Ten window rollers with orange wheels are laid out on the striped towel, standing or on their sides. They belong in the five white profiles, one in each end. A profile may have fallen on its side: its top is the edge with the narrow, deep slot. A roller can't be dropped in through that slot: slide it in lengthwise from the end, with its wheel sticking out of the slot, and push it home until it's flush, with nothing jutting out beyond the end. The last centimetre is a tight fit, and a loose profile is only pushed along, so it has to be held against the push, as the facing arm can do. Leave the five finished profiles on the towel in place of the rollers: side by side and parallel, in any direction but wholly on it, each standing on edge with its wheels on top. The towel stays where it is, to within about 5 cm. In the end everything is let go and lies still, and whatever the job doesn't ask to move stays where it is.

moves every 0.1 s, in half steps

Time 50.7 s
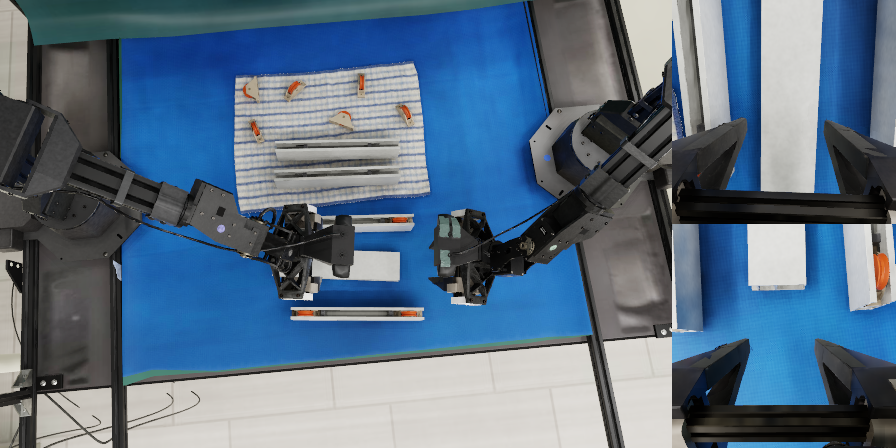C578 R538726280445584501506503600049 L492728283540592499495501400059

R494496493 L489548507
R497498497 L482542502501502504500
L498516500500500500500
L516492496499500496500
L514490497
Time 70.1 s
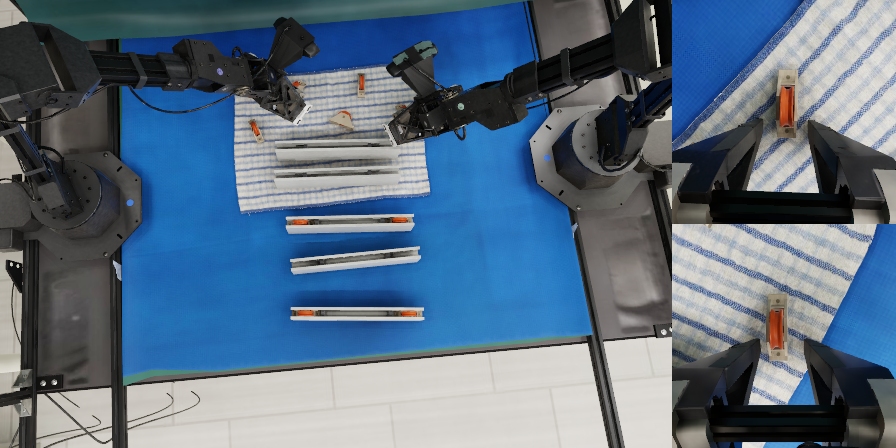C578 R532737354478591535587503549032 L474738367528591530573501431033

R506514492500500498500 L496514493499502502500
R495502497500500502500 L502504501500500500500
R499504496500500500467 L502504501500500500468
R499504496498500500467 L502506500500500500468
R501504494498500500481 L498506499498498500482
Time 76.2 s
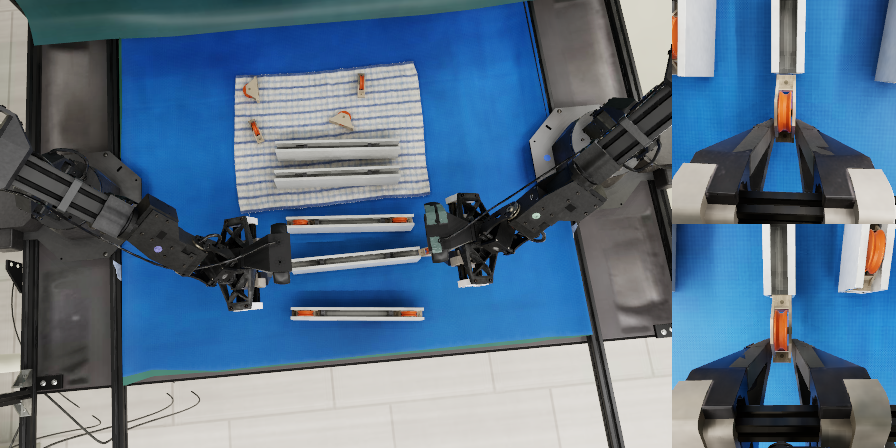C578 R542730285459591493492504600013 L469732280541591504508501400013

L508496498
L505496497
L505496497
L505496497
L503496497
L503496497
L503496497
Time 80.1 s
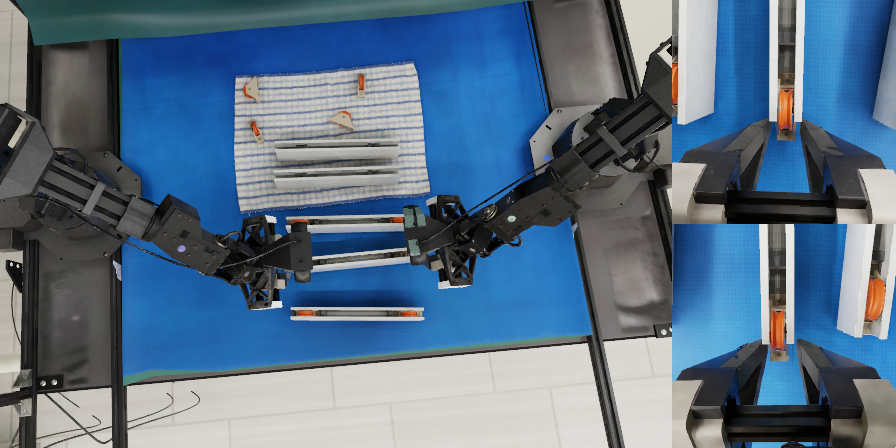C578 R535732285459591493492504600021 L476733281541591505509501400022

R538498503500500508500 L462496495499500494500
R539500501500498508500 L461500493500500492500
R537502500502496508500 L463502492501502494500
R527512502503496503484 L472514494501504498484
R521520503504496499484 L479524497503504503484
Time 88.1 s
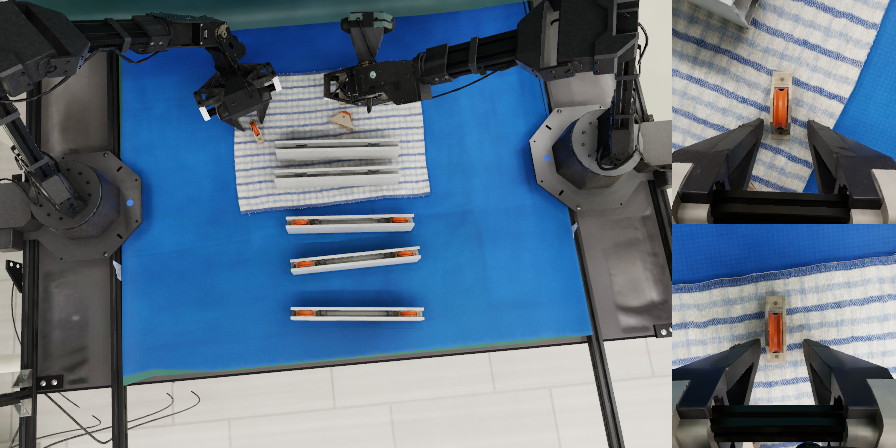C578 R510737370499591541600502497031 L457739350515591462409498459032

R502512491500498498500 L498512492498500500500
R491500498500500502500 L506504501500500500500
R493502497500500500468 L506504501500500500468
R495502497500500500468 L504506499500500500468
R499502494500498500482 L499508496499500502482
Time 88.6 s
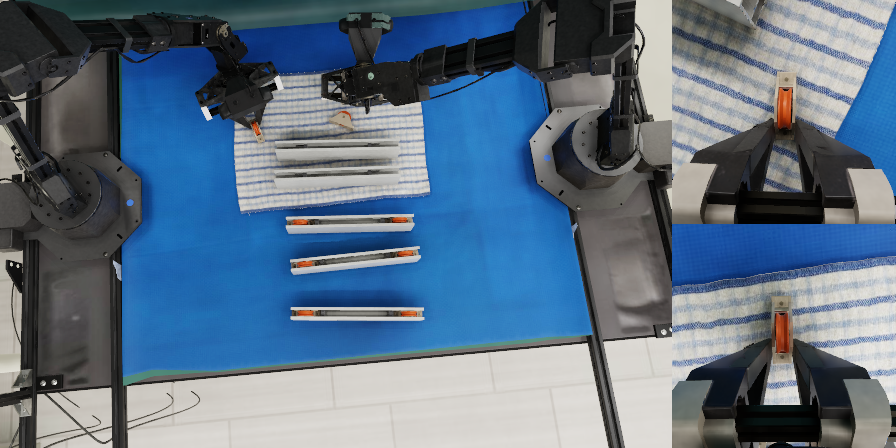C578 R509737370498591542600503497013 L458739351516591462409499459013

R501502496500498500487 L499506496498500500488
R501502496500498500487 L497506495499500502488
R503502495500500498487 L497506497499500502488
R503502495 L497506497
R503502495 L497506497
R501488496500500502490 L499498496500502500490
R497476497501500504490 L501490498
R498470490499498504490 L501480496502500500490
R497462486499496504490 L499468496502498500490
R510444481498490500490 L494446483500488502490
R525434476497482495490 L488428468501480504490
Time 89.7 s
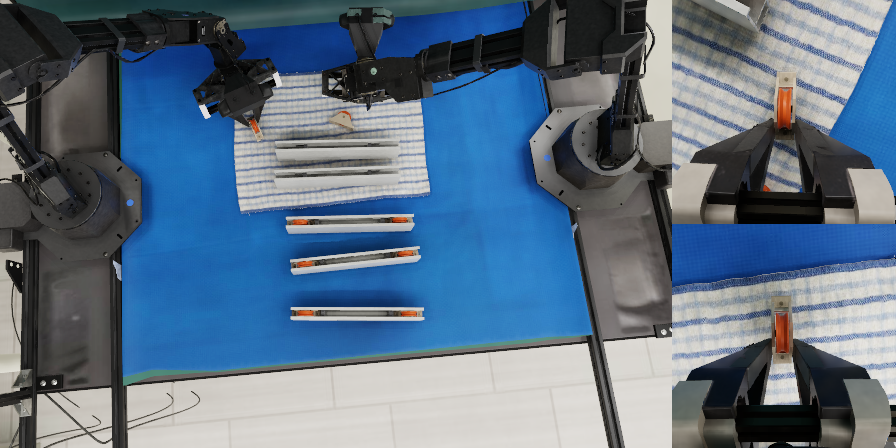C578 R510732369497591541600503500013 L458733350516592463411498455013

R531416466494474493490 L491426455503466505490
R531404458492470494490 L494432450505456505490
R531412449491460496490 L498456441507444504490
R534430445489454498490 L497474437507436503490
R540460435489444498490 L499488434506434501490
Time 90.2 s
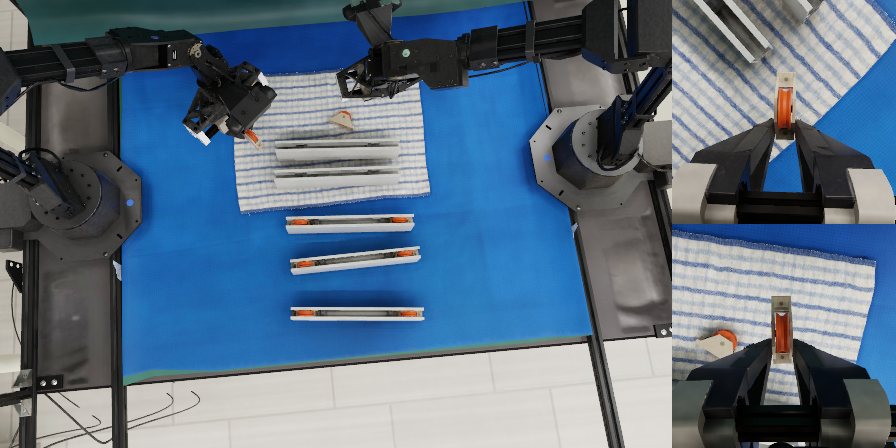C578 R516716361491594534596500528013 L458723339525594476437497422013

R543484428489438498490 L497494435504432499490
R547502421489432498490 L497498435503432495490
R547510421490430500490 L497500437502432491490
R550514423493428504490 L499506443502438489490
R550516423493428506490 L499512451502446489490
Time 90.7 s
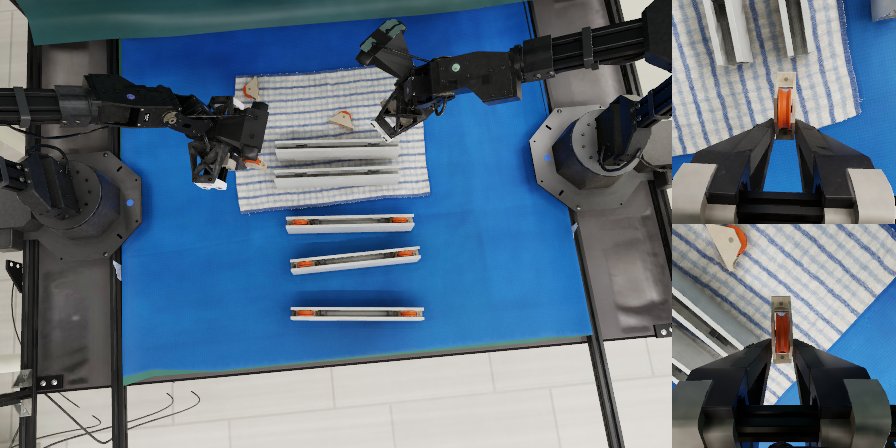C578 R524717346477595519568502573013 L458723325536593494488499401013

R549516421496428507490 L491526463501464496490
R550516423498430509490 L481536474500478502490
R550518423500432510490 L500514492501490498490
R550520425501432512490 L519492504503496493490
R546524432503440512490 L519490504
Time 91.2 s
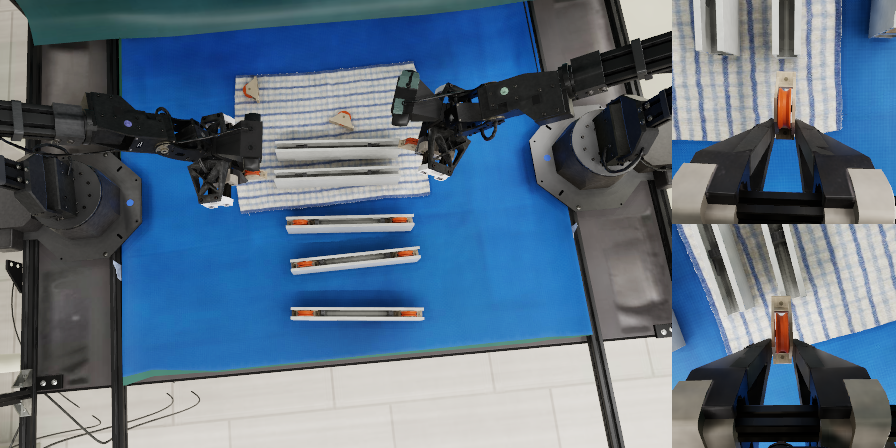C578 R534720330463593504521504598013 L458725321539592500502499400013

R542528441503448512490 L515492503
R538528454503462505490 L509498502
R537528465502472501490 L507498503
R512514483500486502490 L507498503
R488502495499496502490 L507498503
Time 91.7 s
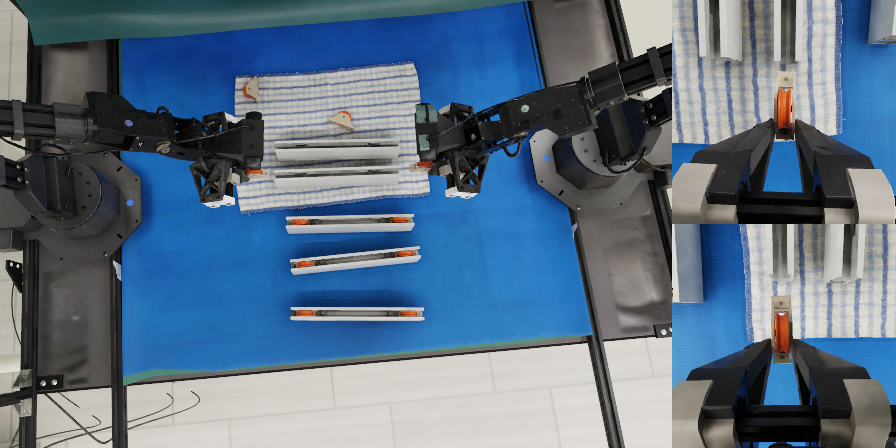C578 R538723322459591497498502600013 L458725322540592500502500400013

R487500499 L507498503
R491502498 L507498503
R498504499 L504500501
R500506498 L504498501
R500506498
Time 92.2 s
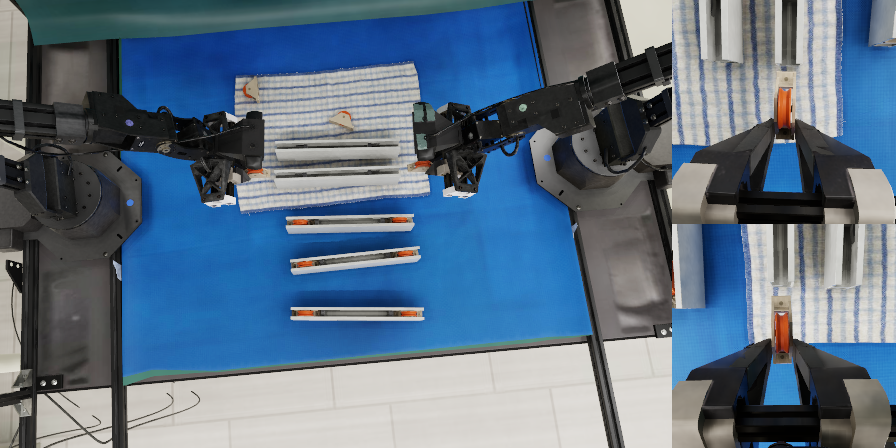C578 R537722322458591497498502600013 L459724322540591501502500400013

R500506498
R500506498
R500506498
R500506498
R500506498
R500506498
R500506498
R500506498
R507516496 L492512500500500502490
R516526496501500496490 L485522495499500504490
R514536497504500493490 L483530496
R512540497506500492490 L484534493501500504490
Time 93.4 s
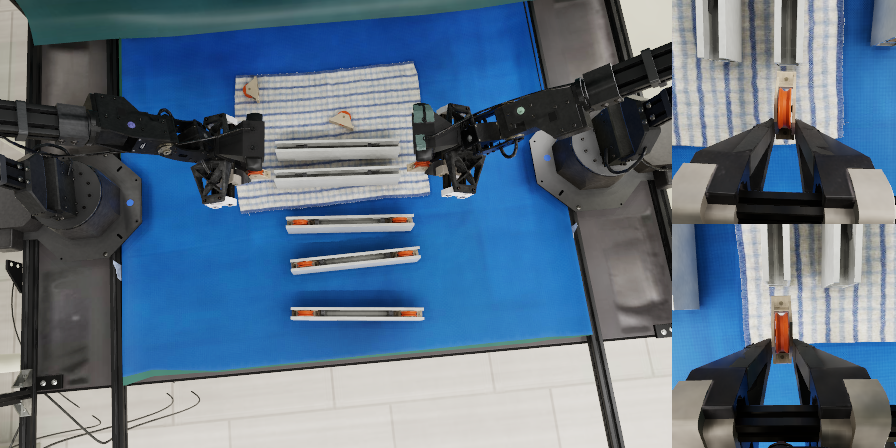C578 R537725323458591499500501600013 L459726322541591501502500400013

R496534493505498497490 L490534494
R485526489504498501490 L493534496
R484522493 L502524500500502502490
R485516495 L513512501500500500490
R489512496 L511506502
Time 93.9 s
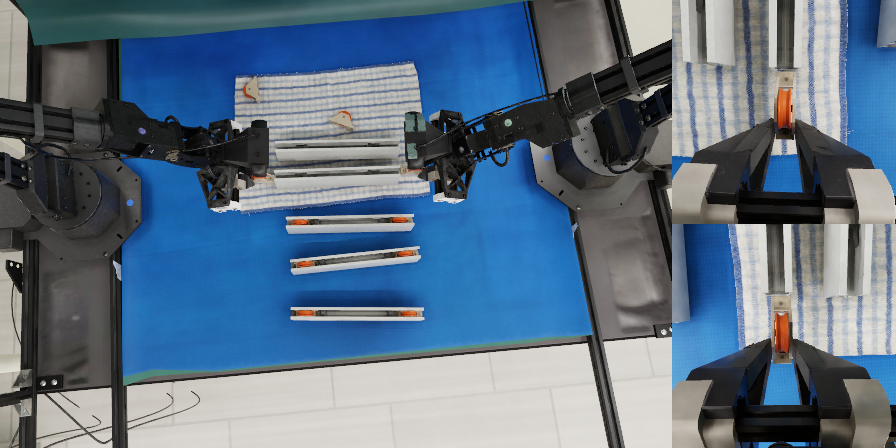C578 R535729323458591501500498600013 L460731321541591501502501400013

R493510496 L510502500
R497506497 L504504499
R497504497
R497504497
R497504497
R499504496
R499504496
R499504496
R499504496
R499504496
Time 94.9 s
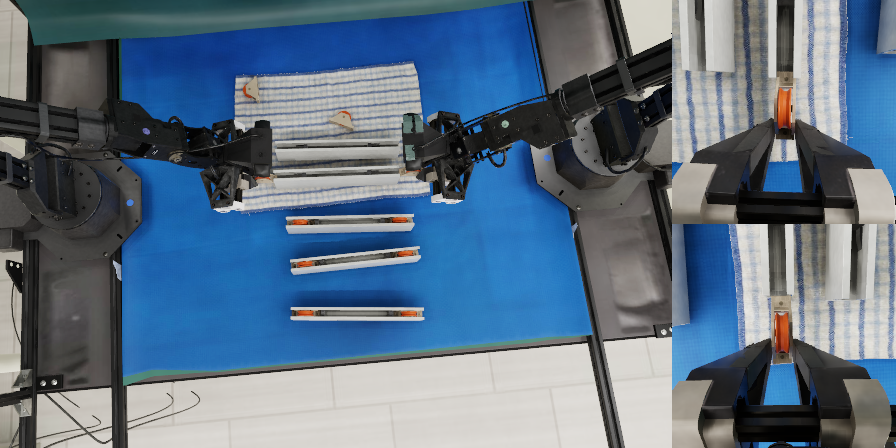C578 R534729322458591501499498600013 L461731321541591501502501400013

R499504496
hold
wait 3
R498500499 L500500502
R494502499 L502500501
R489506498 L506504501
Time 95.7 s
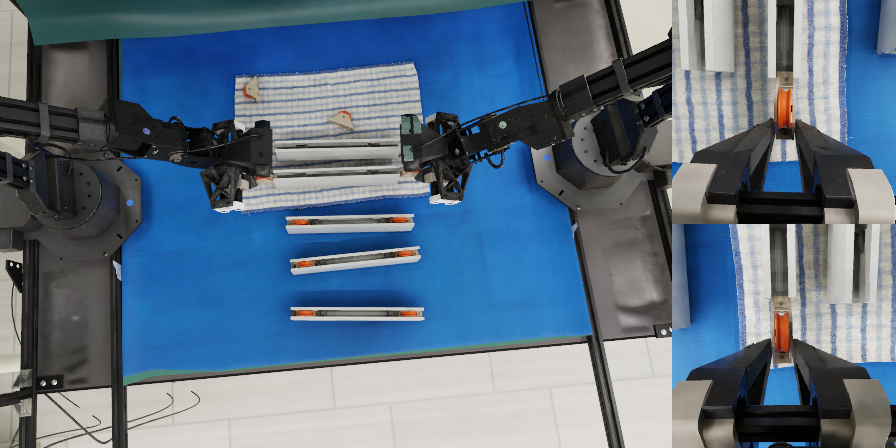C578 R533730322458591501499499600013 L461731321541591501502501400013

R485506499 L511506502
R479506499 L519504502
R477504499 L525502502
R478504501 L527500500
R476504504502502500490 L527500500
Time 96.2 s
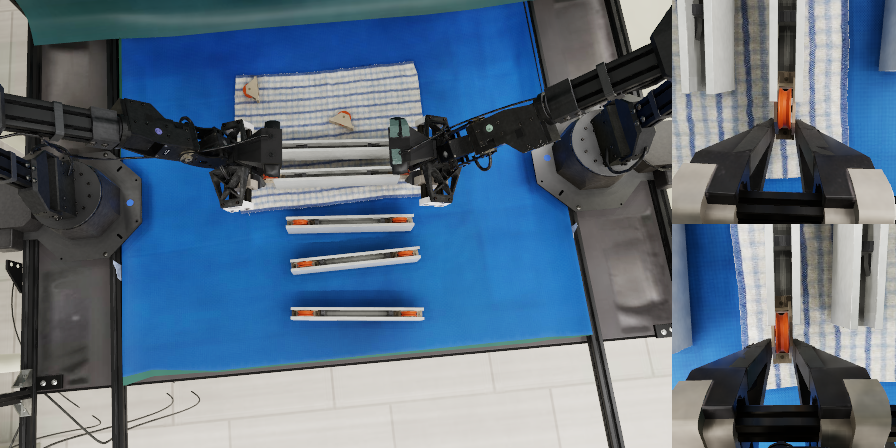C578 R529731321458591501499499600013 L465732322541591501502501400013

R482502502 L520502499
R488502503 L516502498
R495502503 L510500498
R497502503 L508498498
R500500502 L504500499
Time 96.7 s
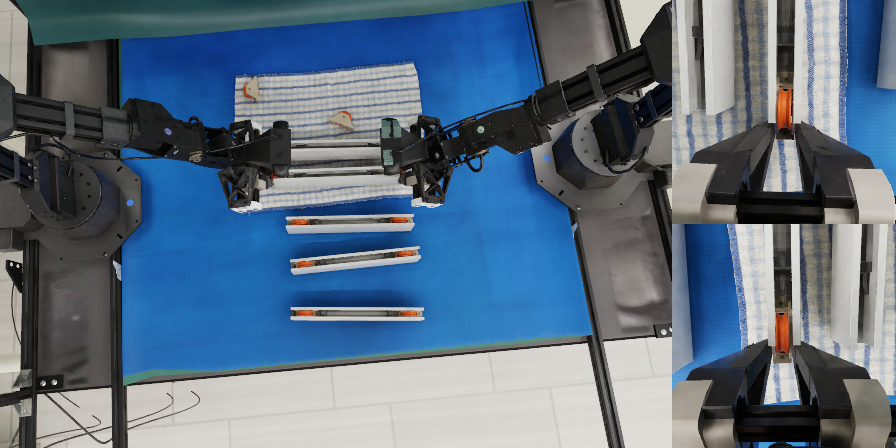C578 R526731321458591502499498600013 L468732322541591502502501400013

hold
hold
hold
R500500502500500500514 L500500500500498500514
R502502501500500500508 L498500500500498500509
R502502501500500500505 L500500500500500500506
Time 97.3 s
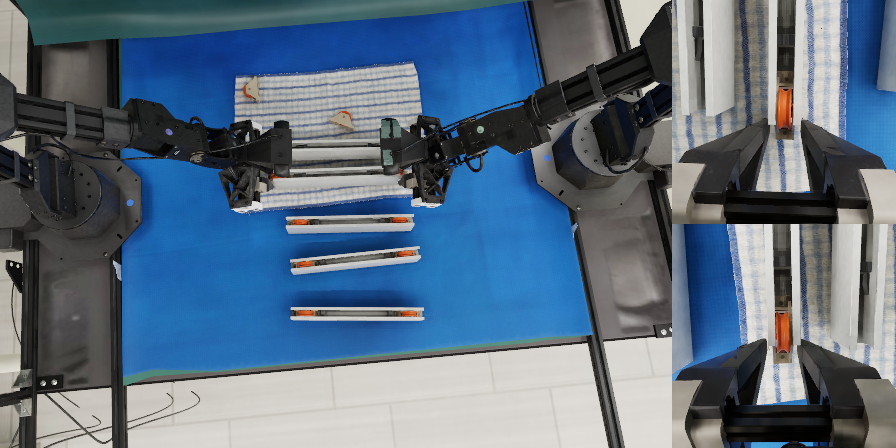C578 R526731321458591502499498600022 L468732322541591502503501400022

hold
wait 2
R509500502 L490498502
R517500504 L482498504500498500500
R528498504495500503500 L472500503499496496500
R536496504494500508500 L466498502501496494500
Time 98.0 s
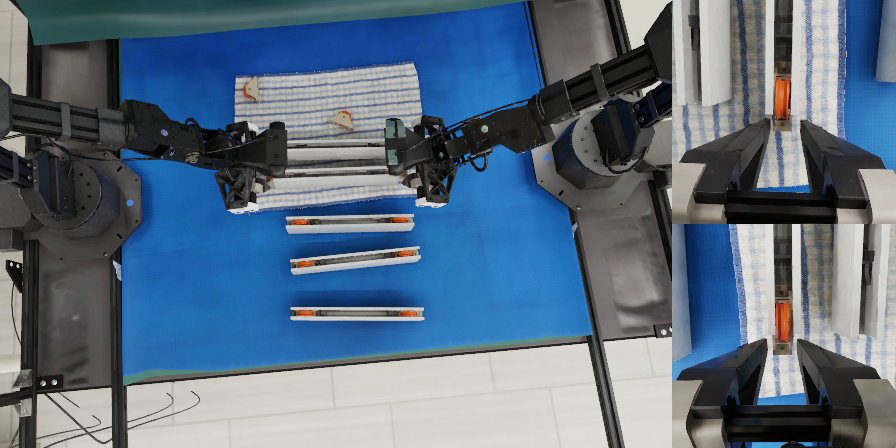C578 R528732321458591500499499600021 L466733321541591501503500400022

R536498504492500508500 L466500504500496492500
R535502502494498508500 L470500505500498492500
R528512504495500503484 L475512506499498496484
R520520506498500499484 L481520507498496500484
R501514504500500500494 L499514504498498500494
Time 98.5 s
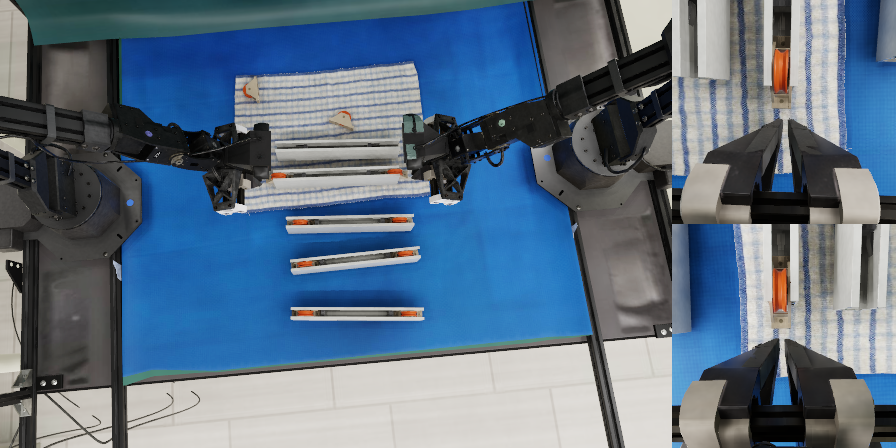C578 R533733322454589497498503600002 L462734321545589501502500400003

R486506501500500502500 L515508503500498500500
R480502501 L522502505
R473500500500502500500 L526500504
R472500503 L525500502
R470498503 L527500500
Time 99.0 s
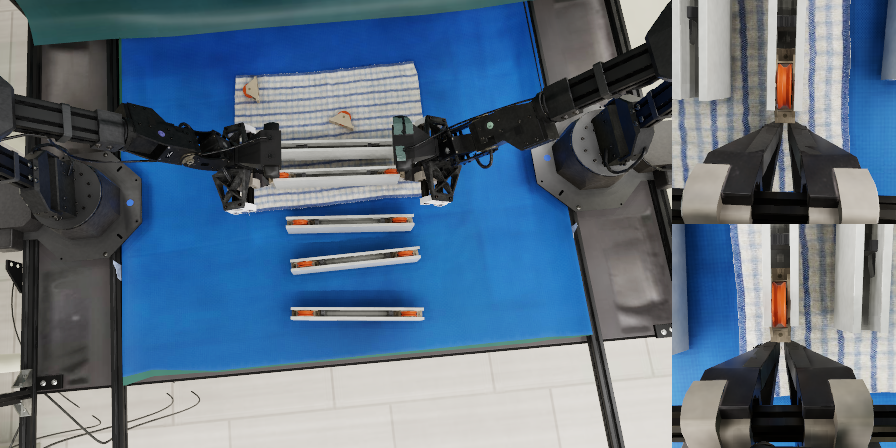C578 R528734322454589497498502600002 L467735322545589501503500400002

R472500503 L527498500
R474500502 L525498500
R473494500 L525494500
R482492500 L518494500
R491490498 L509490504
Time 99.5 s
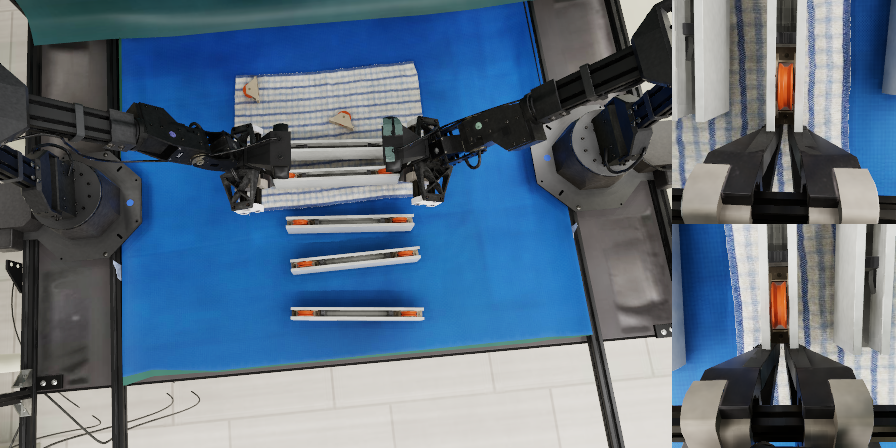C578 R526735322456590497499502600002 L469736322543590501503500400002

R497486495497498507500 L503486505
R507486494497498507500 L489488505
R520488497499498506500 L479488505
R532490497 L468490505501496496500
R541496499 L461494507
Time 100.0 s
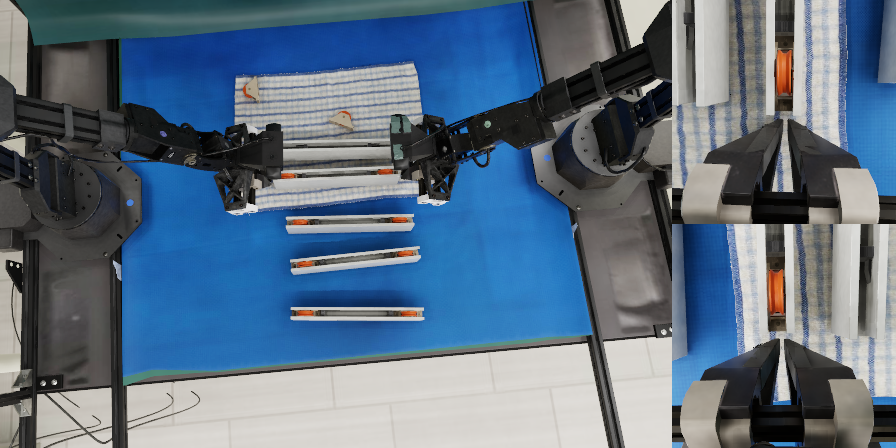C578 R529733322454589497499503600002 L466735321545589501503500400002

R518498498 L481498505
R496500499500500500500 L504500501500500500500
R494500499 L509500502
R494500499 L506500501
hold
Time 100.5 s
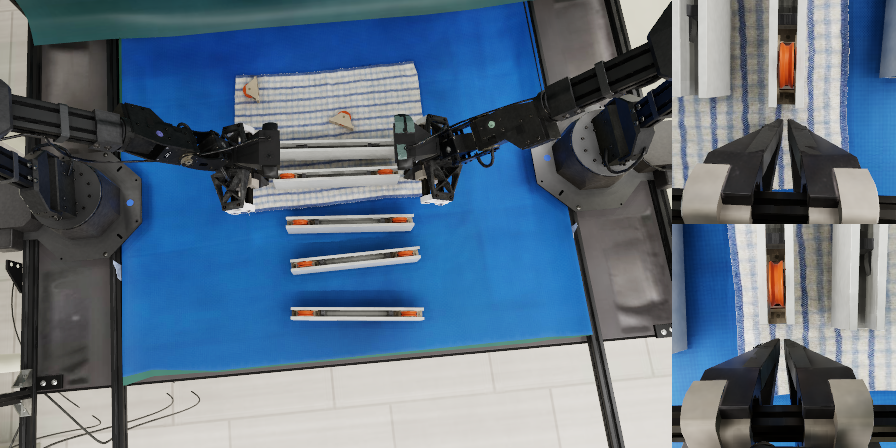C578 R529733322454589497499502600002 L466734321545589501503500400002

hold
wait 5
R500480500 L500480502
R500462500499500502500 L500462502500500498500
R498432500 L500438508497494495500
R498410499 L499428515495486495500
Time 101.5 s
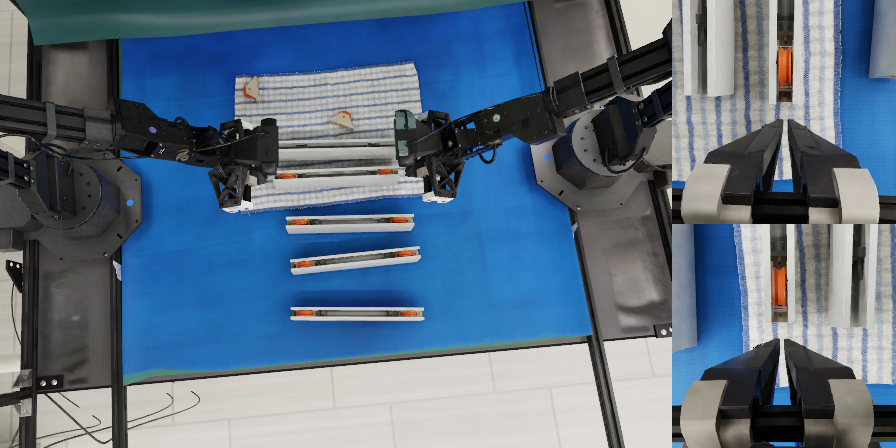C578 R529727322454589497498503600002 L466728321545589501504499400002

R494406508495508503500 L496442526486468495540
R491412514490514500500 L493460532481456496540
R485448524480528494540 L482492535473442500540
R478478530469540491540 L473514535468436503524
R471500536462550488540 L476516537466434502511
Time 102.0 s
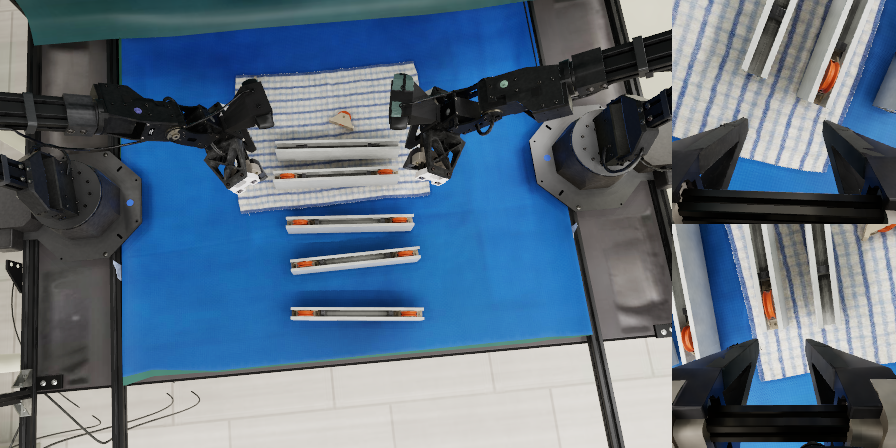C578 R526715326456590492517516597040 L463724328545589502541481411058

R468508538460556487524 L476514538465434500500
R468512538459556485512 L485506541467432498500
R466510537459558485500 L496498544468432495500
R466510537459558483500 L494500543466434496500
R466510537459558483500 L492502543466434496500
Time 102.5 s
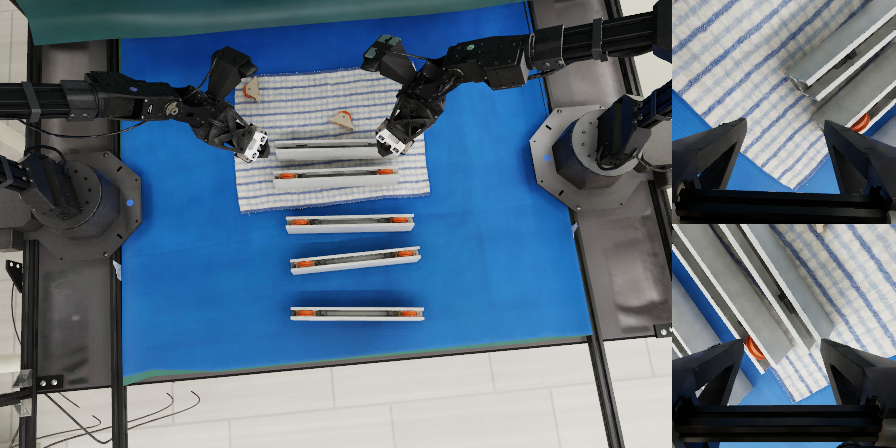C578 R519718335462591482558538572058 L461724336546589503577461450059

R466510539460558481500 L490504544466434496500
R466510539462558480500 L489504542466434496500
R466508537464556478500 L489504542467434498500
R467508536466556477500 L489502542467434498500
R468508538465556475500 L489502542466436496500
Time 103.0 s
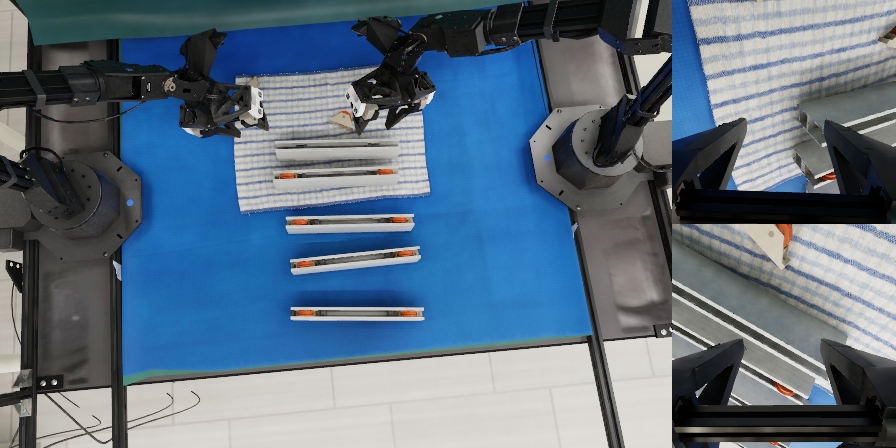C578 R513722344468590472588539526058 L459725344547588504588453506059

R468508538467556475500 L487504542466436496500
R468508540467554473500 L487504542466434496500
R468506540468554470500 L487504542466434496500
R468506538468554470500 L489504542466436496500
R468506538470554470500 L489502542464436496500
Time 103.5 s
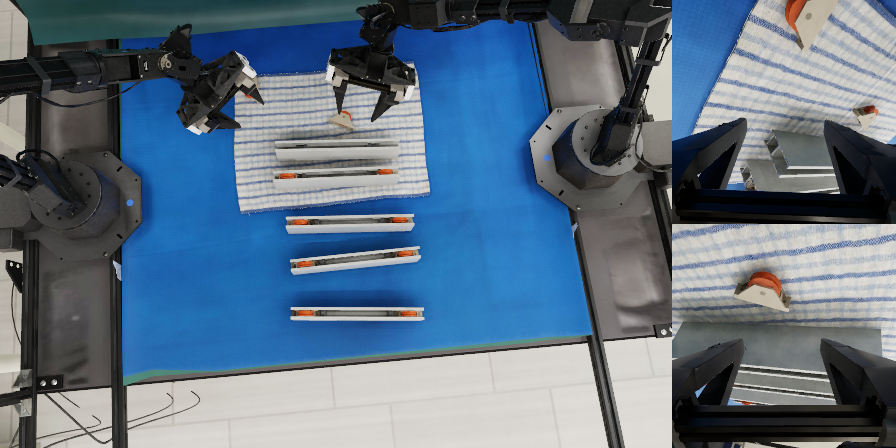C578 R506726353475589461596517476058 L457726352547588505569460560059

R471508534475544473500 L487502542464436496500
R478512528480536478500 L487504540464436496500
R486510520489524486500 L487504540464436496500
R492508516494514493500 L487504540466436496500
R493500504 L487506540464436496500
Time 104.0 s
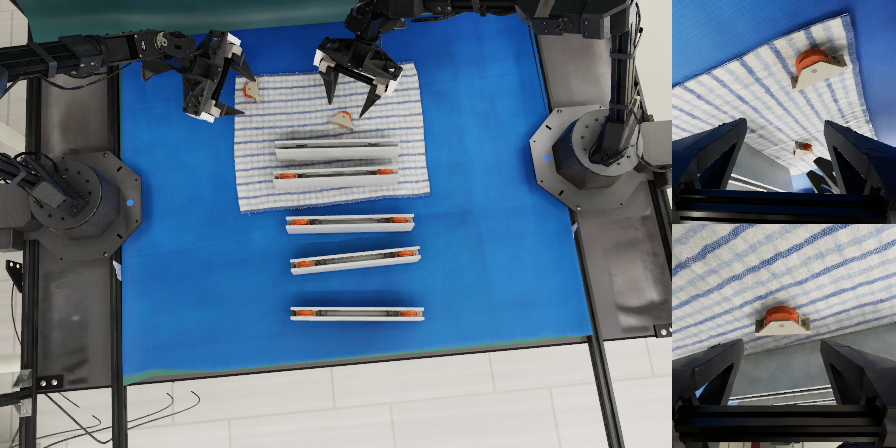C578 R503731357478588457590500456058 L455727360547588505528480594059

R495494495498500500500 L487504540464436496500
R496492493 L488508538470444495500
R497490495 L489514533476454495500
R497490497 L484526512481470498500
R497488497 L479532497486480501500
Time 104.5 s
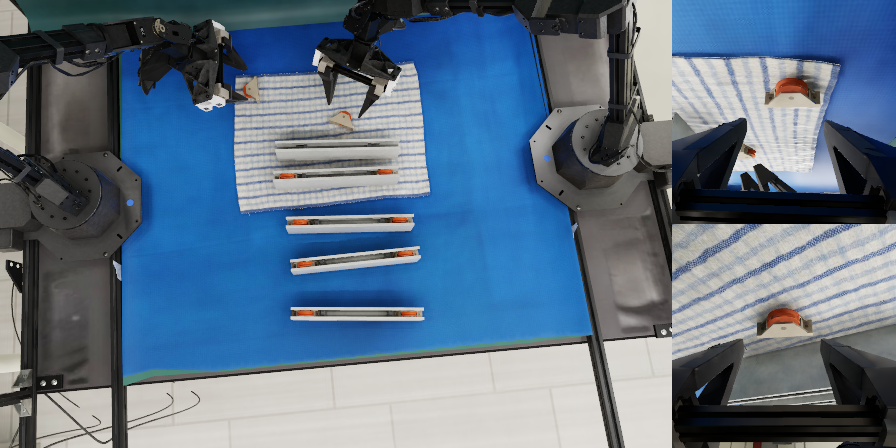C578 R502731357478587456589500455058 L453729367548588505494498600059

R499490496 L493516496492490502500
R499488496 L507500503498498499500
R497488497 L507496503
R499490496 L504496501
R497488497
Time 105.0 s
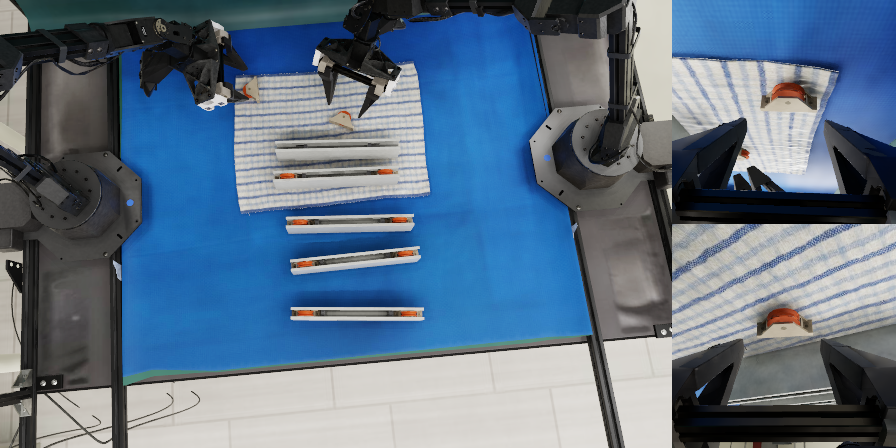C578 R502731357478587456589500455058 L453730367548588505492499600059

R499488496
R499490496
R497488497
R499490496
R497488497
R497488497
R497488497
R499490496
R499490496
R499490496
R496494493500498502500 L504506501500498500500
R497500486500494502500 L509510502500496500500
